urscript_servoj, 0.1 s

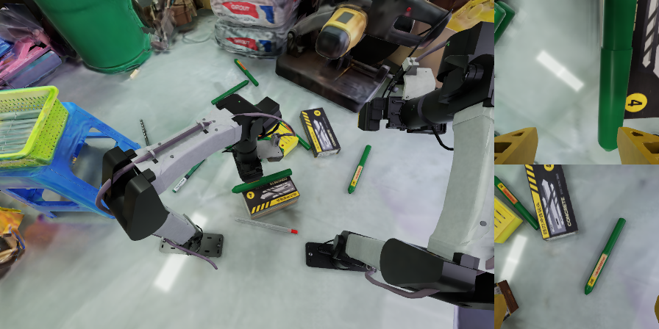R joints -12 76 98 -84 -6 -11, 273 -268 310, 49 2 -87, 1 -100 -1, 94. L joints -39 89 77 -78 0 28, 210 61 149, 1 0 -100, -92 -39 -1, 51. Camera -69 10 712, 46 9 -89, 9 -99 -5
servoj([-0.2134, 1.3230, 1.7085, -1.4593, -0.1113, -0.1894]) # right
rq_move(0) # right
servoj([-0.6872, 1.5478, 1.3443, -1.3559, -0.0013, 0.4916]) # left
rq_move(116) # left

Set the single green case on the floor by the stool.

servoj([-0.8316, 1.6352, 1.3967, -1.3558, 0.0040, 0.3536]) # left
rq_move(119) # left
